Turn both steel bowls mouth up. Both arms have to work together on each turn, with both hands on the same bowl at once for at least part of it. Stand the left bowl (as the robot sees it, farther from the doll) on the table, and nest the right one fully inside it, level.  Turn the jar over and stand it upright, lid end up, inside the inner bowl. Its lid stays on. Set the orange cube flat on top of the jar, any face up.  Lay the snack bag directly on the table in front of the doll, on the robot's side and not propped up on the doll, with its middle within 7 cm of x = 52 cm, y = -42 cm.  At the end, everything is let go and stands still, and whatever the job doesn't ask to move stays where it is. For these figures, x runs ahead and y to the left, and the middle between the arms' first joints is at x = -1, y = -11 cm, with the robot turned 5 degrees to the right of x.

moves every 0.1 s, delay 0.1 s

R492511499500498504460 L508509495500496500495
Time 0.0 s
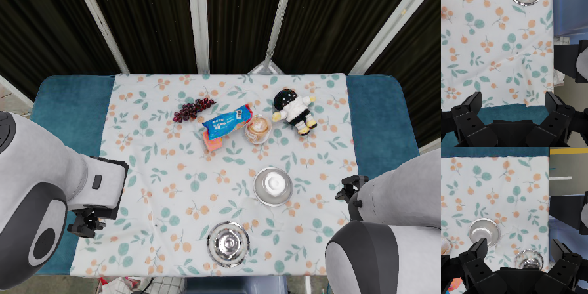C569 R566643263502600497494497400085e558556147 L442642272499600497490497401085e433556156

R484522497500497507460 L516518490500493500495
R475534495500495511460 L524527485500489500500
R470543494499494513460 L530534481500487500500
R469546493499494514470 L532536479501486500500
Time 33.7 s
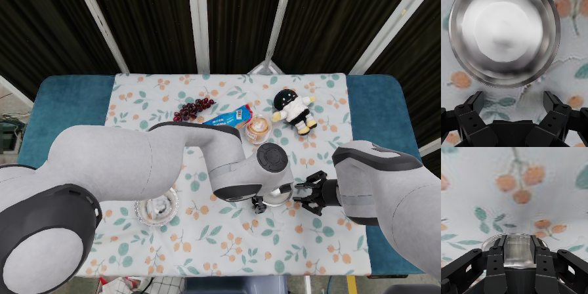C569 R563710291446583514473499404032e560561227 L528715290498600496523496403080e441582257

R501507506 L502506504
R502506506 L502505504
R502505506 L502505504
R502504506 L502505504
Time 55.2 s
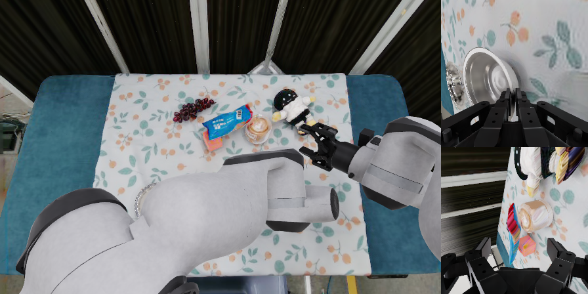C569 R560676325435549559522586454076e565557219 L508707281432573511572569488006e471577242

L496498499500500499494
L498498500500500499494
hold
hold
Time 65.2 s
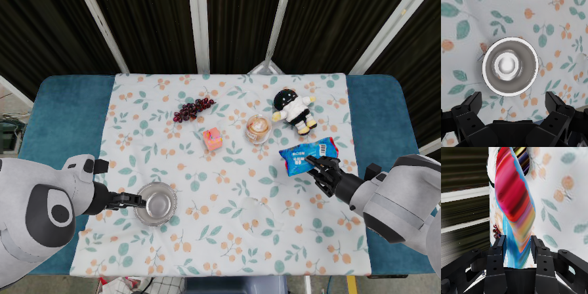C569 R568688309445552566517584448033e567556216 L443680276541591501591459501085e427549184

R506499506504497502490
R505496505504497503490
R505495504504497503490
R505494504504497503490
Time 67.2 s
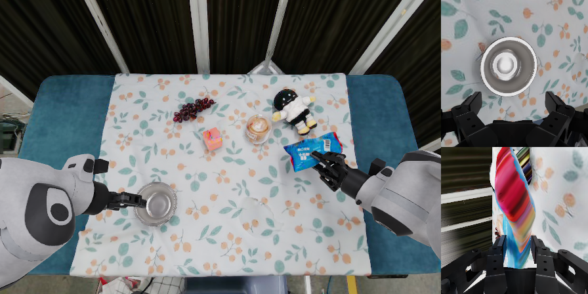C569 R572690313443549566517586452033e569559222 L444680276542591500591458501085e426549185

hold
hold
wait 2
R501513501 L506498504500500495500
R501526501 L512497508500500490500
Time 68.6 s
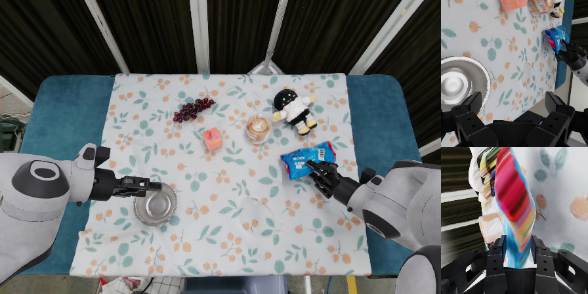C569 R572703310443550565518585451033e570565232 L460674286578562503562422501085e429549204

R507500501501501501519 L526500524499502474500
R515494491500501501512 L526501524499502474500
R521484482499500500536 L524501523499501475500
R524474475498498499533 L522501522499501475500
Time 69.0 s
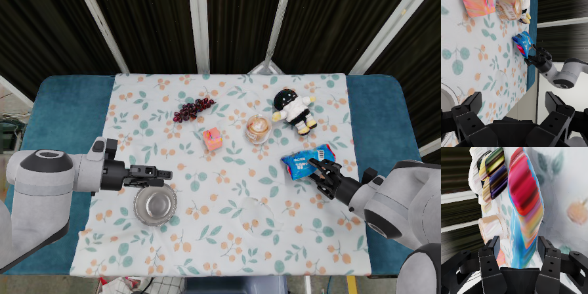C569 R575703310444550566518585451053e570565231 L469672293592538502538408500085e434554220

R518474478499498499530 L515502516499501481500
R512465482496497495521 L514502514499501482500
R506461485492495491512 L515499514499501482500
R502463488491494490500 L513497512499501484500
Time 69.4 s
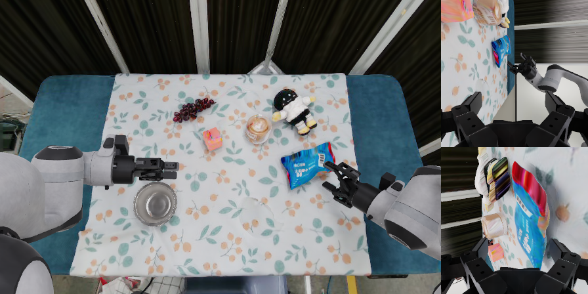C569 R581697304444552564522584451082e572561225 L475672298598521502521402499085e438560234

R491464496489493487500 L512498510499502485500
R482470501488492485500 L510498509499502486500
R469483509487491483500 L506498506498501490500
R459492516487491483500 L502499503498501494500
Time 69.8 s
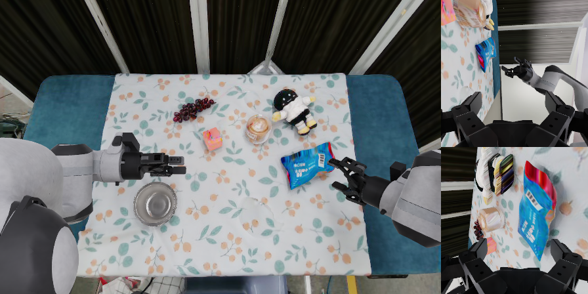C569 R581686302447566553539574446085e569554211 L480671302600504502504400499085e439566242

R463500516489493486500 L499498500499501497500
R463506519489494486500 L498496499
R466509523489495486500 L497495498
R469510524490495486500 L498496497
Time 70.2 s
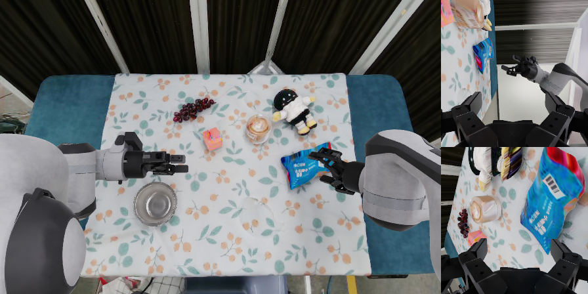C569 R570684305453577542553563444085e565552207 L481671303600502502502400499085e439568245

R466512528490495486500 L498497497
R464514530489494485500 L499499497
R466516530490495485500 L499500497
R464516532490495485500 L500500497
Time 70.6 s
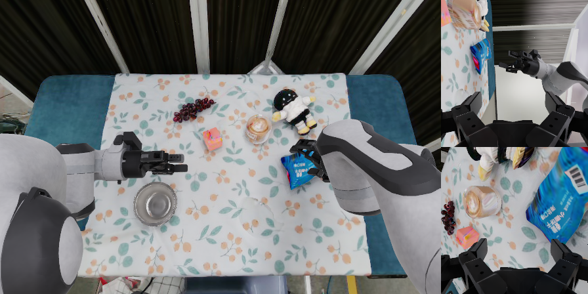C569 R559685311462588530567548444085e560553210 L480670303600500502500400499085e438568245

R463517533490495484500 L500501497
R465517532490496485500 L500501497
R464517533491496485500 L500500497
R463517534491495485500 L499500498
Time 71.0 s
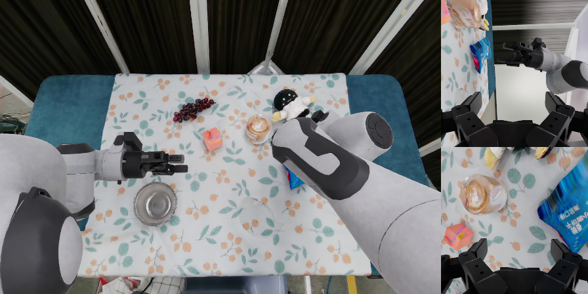C569 R548687317473595519577533446085e555555216 L480670303600500501500400499085e438568245

R466516532491495486500
R468516531491496487500
R473515528491497488500
R477514526492497489500
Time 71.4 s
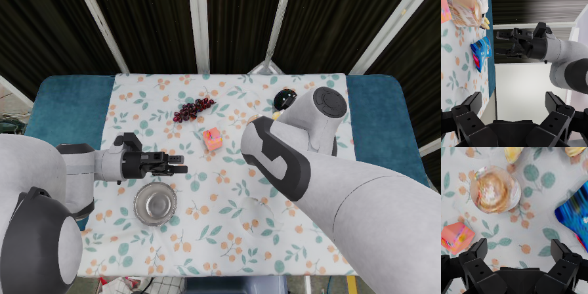C569 R537689323485598510584518450085e548559222 L480671302600501501501400500085e438568245

R481513523493498490500
R485512520495499492500
R487511517496499493500
R489510515496500493500
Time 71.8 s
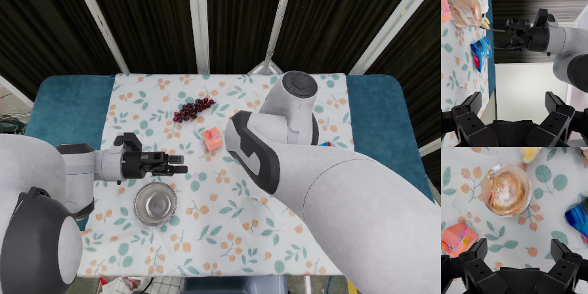C569 R531690327492600505587509452085e543563227 L480671302600501501501400500085e438568245

R490509513496500494500
R489508513496500494500
R489508512497500494500
R489508512497500494500
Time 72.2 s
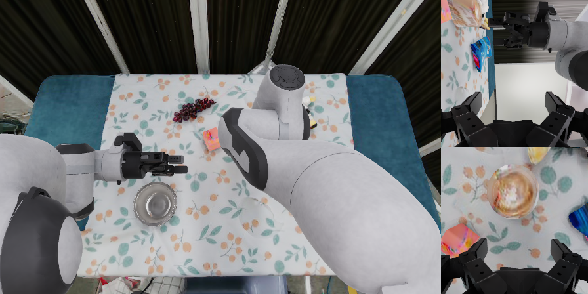C569 R529691329496600502589505454085e541565229 L480671302600501501501400500085e438568245

R491509510497500495500
R494508509498501496500
R497508508498501497500
R498507506499502497500
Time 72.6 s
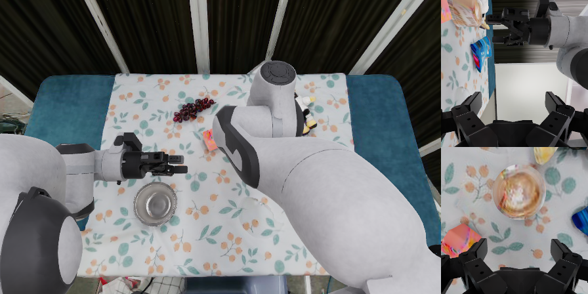C569 R527691331498600501589503455085e540566230 L480671302600501501501400500085e438568245

R497507506499502497500
R497506505499502497500
R496506505
R497505504
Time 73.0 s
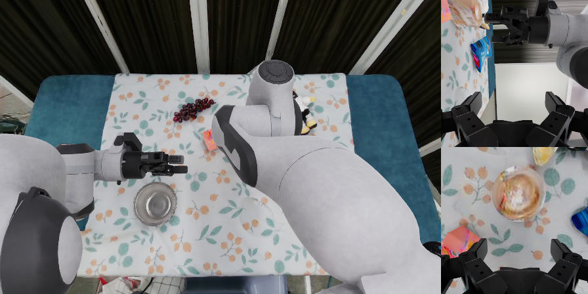C569 R527692331499600500589501454085e539567231 L480671302600501501501400500085e438568245

R499503503
hold
hold
R501498499
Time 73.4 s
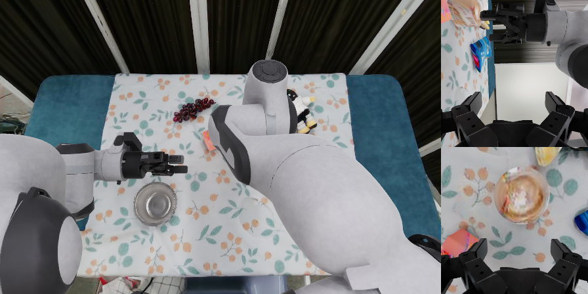C569 R527694332501600500588499453085e537569232 L480670302600501501501400500085e438568245

R500498498
R499498498
R499498498
R499498498
R499498498
R499498498
R499499498
R501512501
R503526504
R506538508
R508548513
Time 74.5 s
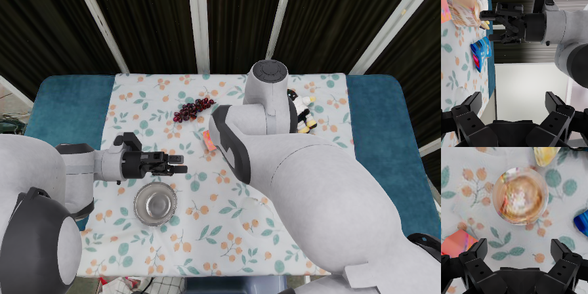C569 R527694332501600500588499453085e537569232 L480670302600501501501400500085e438568245

R510543522
R510534528
R508521530502499503500
R505513529502499503500
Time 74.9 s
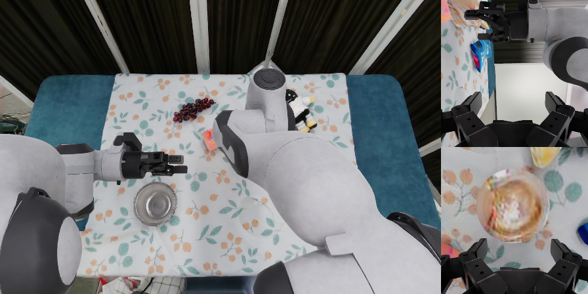C569 R531705334503600498588496453085e537575238 L480670302600501501501400500085e438568245

R503509524502499503500
R501508519501499503500
R499508514500499503500
R499508511500499503500
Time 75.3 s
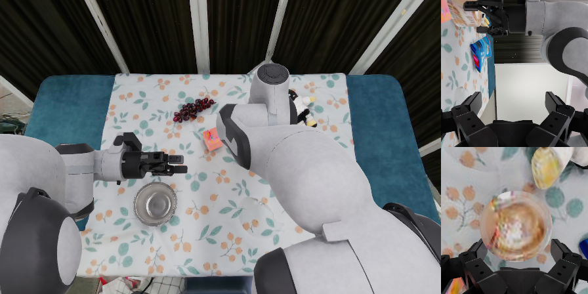C569 R533706340503600500588497453085e537578241 L480670302600501501501400500085e438568245

R498508509500499503460
R498509507500499503460
R498509506500499503460
R498509506500499503460
